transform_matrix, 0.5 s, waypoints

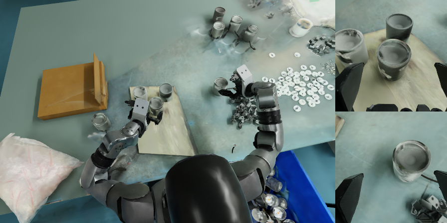R 360 -271 108, 63 33 -70, 42 -91 -5, 81. L 316 64 117, 70 -49 -51, -56 -83 3, 81. Camera 30 54 712, 40 -8 -91, -20 -98 0
right matrix: 0.655 0.415 0.632 0.360 0.261 -0.908 0.327 -0.271 0.710 -0.049 -0.703 0.108; gripper: 0.081
left matrix: 0.442 -0.556 0.704 0.316 -0.260 -0.831 -0.492 0.064 0.858 0.035 -0.512 0.117; gripper: 0.081

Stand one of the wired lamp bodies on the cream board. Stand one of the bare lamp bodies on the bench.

right matrix: 0.649 0.358 0.672 0.372 0.234 -0.934 0.271 -0.284 0.724 -0.019 -0.689 0.115
left matrix: 0.418 -0.564 0.712 0.323 -0.271 -0.826 -0.495 0.060 0.867 0.014 -0.498 0.124
